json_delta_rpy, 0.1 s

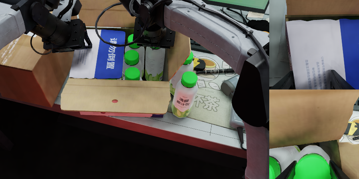R 409 -99 181, 48 -15 -86, -22 -97 4, 38. L 392 105 190, 34 -38 -86, -20 -92 33, 44. Camera -121 -6 751, 54 -3 -84, -6 -100 0

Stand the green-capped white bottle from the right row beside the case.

{"right": {"position": {"x": -1.4, "y": 0.4, "z": 23.6}, "rotation": {"roll": -0.1, "pitch": -0.1, "yaw": 3.9}, "grip": 0.00}, "left": {"rotation": {"roll": 0.2, "pitch": 0.2, "yaw": 0.0}, "grip": 0.42}}
